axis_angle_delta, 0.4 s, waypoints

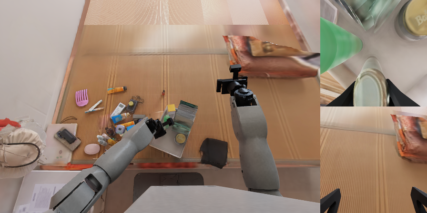R 610 -289 390, 81 -9 -58, 0 -99 15, 89. L 425 52 103, 13 -30 -94, -92 -39 0, 38. Base. Camera 161 61 1077, 40 0 -91, -1 -100 0

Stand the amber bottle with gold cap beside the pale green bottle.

right position: 0.0 0.0 0.0; rotation: 0.64 -0.74 0.22 0.2
left position: 0.2 -0.2 0.2; rotation: -0.89 -0.43 0.16 0.6; gripper: 5.2
base: 0.0 0.0 0.0
